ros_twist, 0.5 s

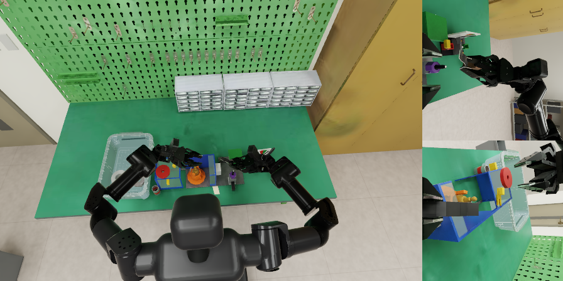R 469 -186 246, 31 84 -45, 93 -37 -6, 19. L 467 -14 317, -8 -93 -35, -100 9 -2, 34. Camera -109 -39 1425, 53 -3 -85, -8 -100 -1

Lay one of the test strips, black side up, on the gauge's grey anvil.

right_twist: {linear: {x: 0.026, y: -0.243, z: -0.099}, angular: {x: -0.34, y: 0.34, z: -1.24}}
right_gripper: {position: 0.004}
left_twist: {linear: {x: 0.062, y: 0.063, z: -0.128}, angular: {x: 1.53, y: -0.39, z: -0.31}}
left_gripper: {position: 0.034}
